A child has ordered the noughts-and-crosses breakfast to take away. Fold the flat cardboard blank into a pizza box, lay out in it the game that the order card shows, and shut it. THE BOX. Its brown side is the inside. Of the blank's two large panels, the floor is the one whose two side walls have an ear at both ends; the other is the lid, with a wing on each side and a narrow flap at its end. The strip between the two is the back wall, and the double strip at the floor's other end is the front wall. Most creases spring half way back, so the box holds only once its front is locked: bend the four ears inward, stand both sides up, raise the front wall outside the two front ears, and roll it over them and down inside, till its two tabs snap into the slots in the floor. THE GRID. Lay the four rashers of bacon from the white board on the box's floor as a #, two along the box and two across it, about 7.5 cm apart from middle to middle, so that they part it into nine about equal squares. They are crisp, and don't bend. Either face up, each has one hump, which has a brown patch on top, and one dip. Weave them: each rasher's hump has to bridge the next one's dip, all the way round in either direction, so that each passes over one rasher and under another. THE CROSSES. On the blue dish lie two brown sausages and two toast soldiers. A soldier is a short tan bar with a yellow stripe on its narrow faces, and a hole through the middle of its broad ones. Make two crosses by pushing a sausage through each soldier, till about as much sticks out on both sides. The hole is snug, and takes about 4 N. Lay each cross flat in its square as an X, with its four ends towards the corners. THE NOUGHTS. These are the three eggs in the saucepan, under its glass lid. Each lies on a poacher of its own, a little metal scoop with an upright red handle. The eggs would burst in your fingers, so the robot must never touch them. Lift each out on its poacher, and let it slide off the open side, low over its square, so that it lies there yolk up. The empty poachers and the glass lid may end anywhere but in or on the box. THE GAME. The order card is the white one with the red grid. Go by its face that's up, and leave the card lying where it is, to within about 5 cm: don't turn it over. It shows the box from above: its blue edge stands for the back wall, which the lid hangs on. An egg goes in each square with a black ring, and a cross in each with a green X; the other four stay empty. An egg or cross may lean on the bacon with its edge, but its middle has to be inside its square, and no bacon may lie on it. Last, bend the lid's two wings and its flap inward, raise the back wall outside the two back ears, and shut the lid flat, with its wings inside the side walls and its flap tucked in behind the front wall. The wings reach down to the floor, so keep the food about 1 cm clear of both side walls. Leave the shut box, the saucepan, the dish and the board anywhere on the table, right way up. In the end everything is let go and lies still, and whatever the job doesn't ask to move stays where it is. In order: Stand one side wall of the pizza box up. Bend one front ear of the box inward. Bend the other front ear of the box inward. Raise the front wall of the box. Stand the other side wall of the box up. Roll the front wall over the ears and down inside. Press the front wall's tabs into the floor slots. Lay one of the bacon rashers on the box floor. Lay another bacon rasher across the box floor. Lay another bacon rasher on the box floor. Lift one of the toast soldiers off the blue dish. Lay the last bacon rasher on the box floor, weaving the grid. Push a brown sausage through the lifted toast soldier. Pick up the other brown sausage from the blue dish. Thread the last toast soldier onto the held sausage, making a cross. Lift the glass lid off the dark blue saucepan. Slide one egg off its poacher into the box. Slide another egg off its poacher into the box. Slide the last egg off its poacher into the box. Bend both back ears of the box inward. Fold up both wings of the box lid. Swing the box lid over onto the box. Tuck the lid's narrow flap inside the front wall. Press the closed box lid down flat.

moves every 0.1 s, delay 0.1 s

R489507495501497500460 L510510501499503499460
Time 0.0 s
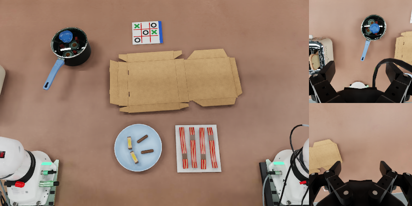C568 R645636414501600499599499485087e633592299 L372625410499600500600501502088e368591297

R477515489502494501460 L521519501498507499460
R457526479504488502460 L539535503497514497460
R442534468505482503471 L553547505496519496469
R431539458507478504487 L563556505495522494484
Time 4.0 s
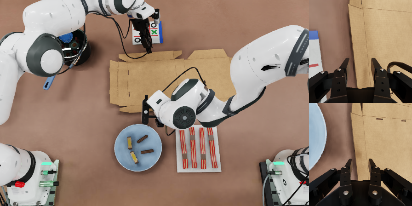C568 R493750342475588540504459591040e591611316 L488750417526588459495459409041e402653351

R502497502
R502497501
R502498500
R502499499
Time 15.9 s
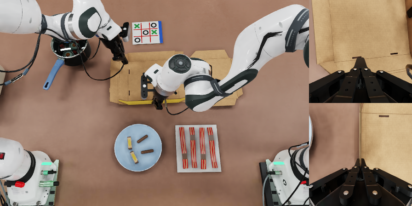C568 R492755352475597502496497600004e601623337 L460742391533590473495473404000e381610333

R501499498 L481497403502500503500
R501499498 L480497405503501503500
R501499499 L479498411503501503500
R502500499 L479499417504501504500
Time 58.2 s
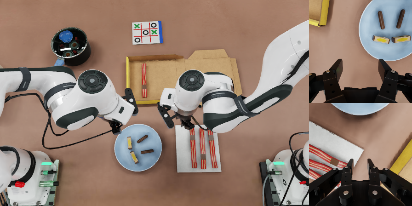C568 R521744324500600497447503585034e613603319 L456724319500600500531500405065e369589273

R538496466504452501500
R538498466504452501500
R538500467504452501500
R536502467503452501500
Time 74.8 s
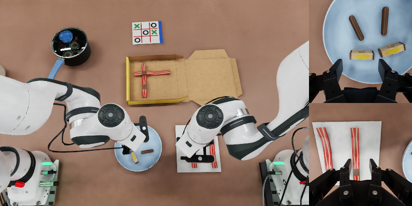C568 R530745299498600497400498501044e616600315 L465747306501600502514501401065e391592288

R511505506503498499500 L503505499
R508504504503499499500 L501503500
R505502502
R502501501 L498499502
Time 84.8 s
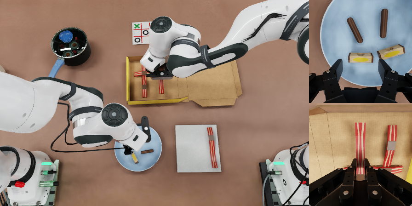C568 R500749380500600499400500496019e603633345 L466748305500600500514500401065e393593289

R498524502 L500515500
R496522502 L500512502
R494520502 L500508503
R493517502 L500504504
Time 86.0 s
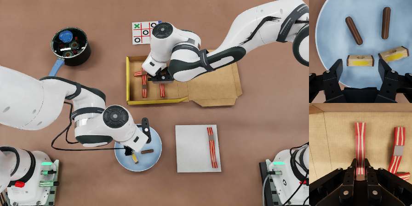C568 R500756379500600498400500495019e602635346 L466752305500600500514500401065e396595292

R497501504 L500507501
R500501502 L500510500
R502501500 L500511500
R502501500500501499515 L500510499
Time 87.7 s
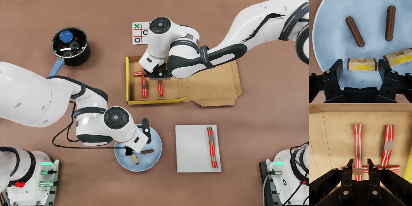C568 R498748379498600499400498495034e604633345 L466755306500600501514501401065e399596294

R567488417490500498510 L500502497499500500460
R571494413491501498500 L500500499499500500460
R573497413491501498500 L500499500499500500460
R573498413492501498500 L500499500499500500460
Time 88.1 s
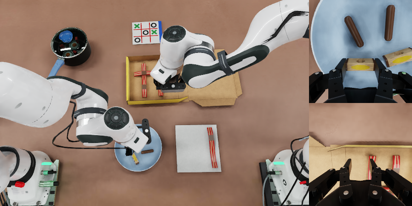C568 R511745358499599490400499494044e615622342 L466756305500600500514500401052e400597294

R572498415492502498500e537450457 L500493500
R572499416492502498500 L500488500
R572500419493502498500 L499477500
R572502421494502497500 L498467503
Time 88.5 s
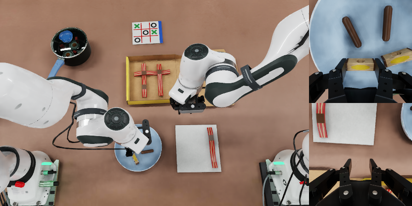C568 R527744332499598480400498494044e627613336 L467756304500600500514500401052e399596294

R570505424494503497500 L492454516501498500490
R568508426494503497500 L486444529502495500490
R557512440495503497500 L477436547503490500490
R546515452496503498500 L469432559503486500490
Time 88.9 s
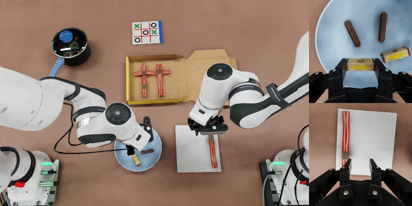C568 R543743310500596473400498493044e637607329 L468748306500600498518498402052e394594290

R531513471498503498500 L465434564502484500490
R520510485500503498500 L464437564502484499490
R513507494501503498500 L468448551501486499490
R510506498501503498500e495491489 L474456539500489499490
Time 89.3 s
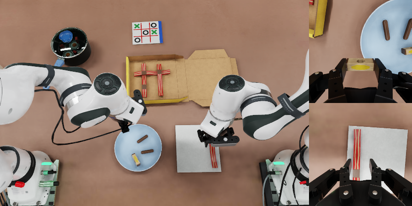C568 R550745301500595469400498493044e641606327 L461733324499600500534501406052e382590283

R510506499502503498500e495492489 L482470521499494499490
R510506499502502498500 L489479509499497499490
R510505499 L492485502
R508504500 L493487500
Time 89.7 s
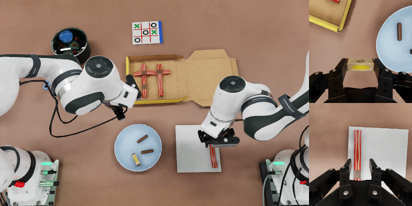C568 R551746300500595470400498495044e641606326 L457727332499600501541502409052e377589280

R505502501 L493487500
R502501501 L493487500
L493487501
R498499499 L494489502
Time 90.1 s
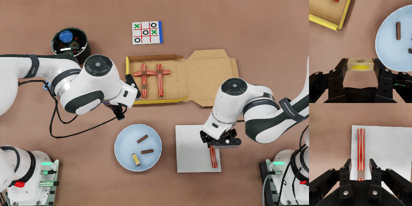C568 R553747300501596472400500496044e640604324 L456726331499600500542500409052e376589280

R498499498 L496493501
R498499498 L497498499
R498499498 L497502498
R498499498 L497505498
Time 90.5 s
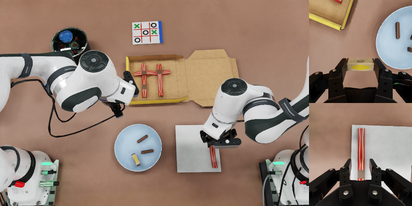C568 R553747301501596472400500496044e639603324 L456722332500600500541500409052e374589277

R498499498 L498504499
R498499498 L500503501
R498499498 L502501501
R498499498 L503501502
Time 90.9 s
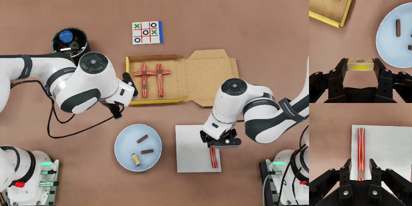C568 R553747301501596472400500496044e639603324 L455723331499600500541500409052e374589277

R498499498 L502501501
R498499498 L502501501
R498499498
R498499498
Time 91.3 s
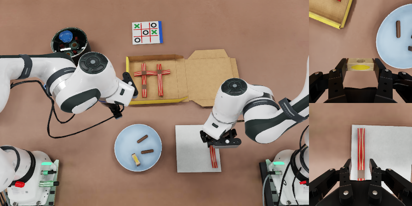C568 R553747301501596472400500496044e639604324 L455723332500600500541500409052e374589277

R498499498
R498499499
hold
hold
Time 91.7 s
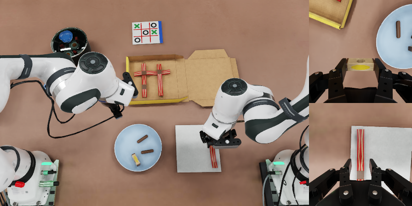C568 R553747300501596471400500496044e640604324 L455723332500600500541500409052e374589277

hold
hold
hold
hold
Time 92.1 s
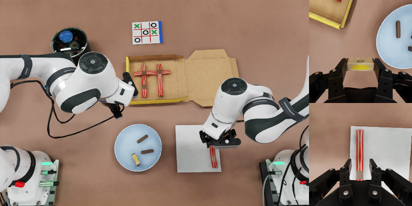C568 R552746300501596471400499496044e640604324 L455723332500600500541500409052e374589277

hold
hold
R502509501
R501518500
R500521501
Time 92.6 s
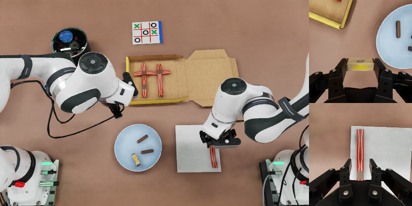C568 R553748300501595470400500496044e639604325 L455723332500600500541500409052e374589277

R499519502
R499514504
R499511507503500501500
R500508508504500501500e492499499
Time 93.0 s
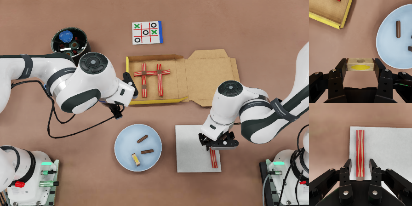C568 R553753298502594467400500496044e633606328 L455724332500600500541500409052e374589277

R500506508504499501500
R500504508504499501500
R499503507504499502500
R499502506504499502500
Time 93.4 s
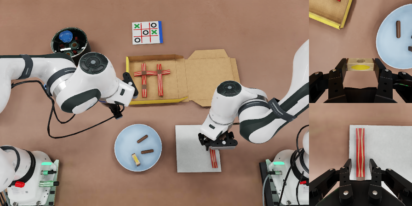C568 R553754299502594467400501497044e632607329 L455724332500600500541500409052e374589277

R500502506504499502500
R500501504504499501500
R501501503503500500500
R502501501
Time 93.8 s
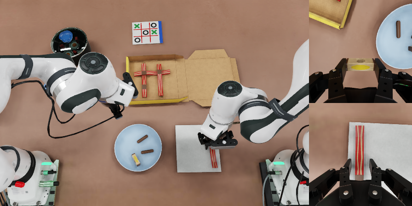C568 R552754300501595469400499495044e632607329 L455724332500600500541500409052e374589277

R503501501
R503501500
R503501500
R503500501501501500460
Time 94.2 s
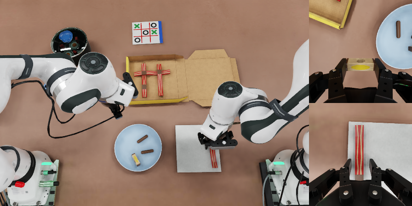C568 R552754300501595469400499495044e632607329 L455724332500600500541500409052e374589277

R502500502501500500460
R502500502501500500460
R501500502501500500475
R501500501501500500481
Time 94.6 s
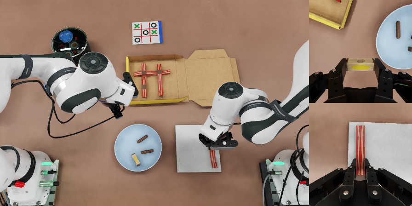C568 R552755300501595470400499496019e632606328 L455723332500600500541500409052e374589277

R501500502501500499481
R501500501500500499481
hold
hold
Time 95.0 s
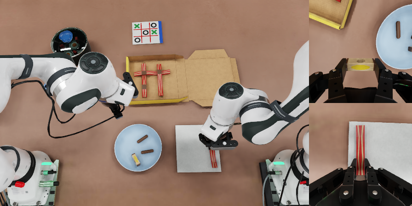C568 R553755300500596470400499496019e632606328 L455723332500600500541500409052e374589277

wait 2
R501494501
R501489501
R500479501
R498470500
R494462504500508498490
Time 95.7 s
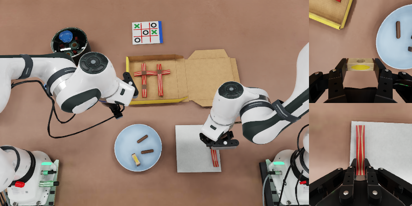C568 R553752301503596472400501494019e634605326 L455723332500600500541500409052e374589277

R489456508500515496490
R476461524502525493490e511494490
R463467540504532490490e487492490
R453475553506537489490
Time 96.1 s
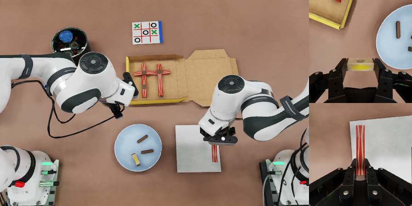C568 R552742306505597476401508511019e639602321 L455723332500600500541500409052e374589277

R448482560508539488490
R446487563510539487490
R447489564512539487490
R447488564513539488490
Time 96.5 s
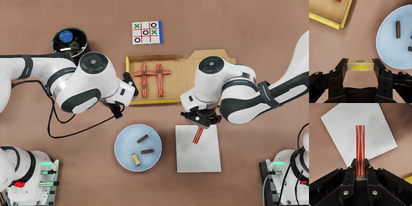C568 R540739323509598482415517549019e628601320 L455723332500600500541500409052e374589277

R449488562512540489490
R452491560511540490490
R456497560510540491490
R457504560509540492490
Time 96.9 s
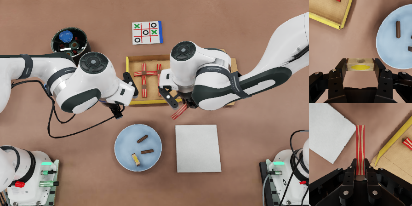C568 R525733343514599495444512582019e613602318 L455723332500600500541500409052e374589277

R457513559508540492490
R458524558506536493490
R459532557504532494490
R469544544500521495490
